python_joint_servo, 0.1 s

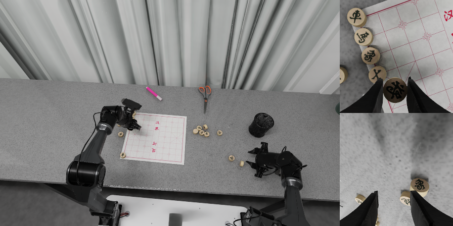R joints -19 64 -42 31 56 63, 241 -300 65, 46 27 -85, -89 20 -41, 36. L joints -3 92 -74 -9 57 24, 373 258 69, 31 -12 -94, -41 -91 -2, 25. Camera -116 43 905, 56 3 -82, 6 -100 0
right.servo_j([-0.333, 1.115, -0.734, 0.537, 0.971, 1.093])
right.gripper.move(0.036)
left.servo_j([-0.047, 1.604, -1.287, -0.162, 0.993, 0.416])
left.gripper.move(0.025)

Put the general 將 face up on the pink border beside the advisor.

right.servo_j([-0.330, 1.131, -0.751, 0.572, 1.084, 1.137])
left.servo_j([-0.017, 1.611, -1.256, -0.168, 1.009, 0.430])
left.gripper.move(0.018)
